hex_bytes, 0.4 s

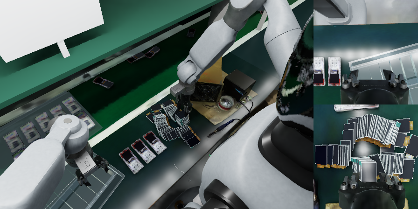R 141 848 604, 0 100 -1, -58 1 82, 52. L -216 735 221, 6 100 -7, -76 0 -66, 67. Camera 901, 0 79 62, 100 0 0

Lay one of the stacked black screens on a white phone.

7FD7F684B8008008007C6800800800800800800574
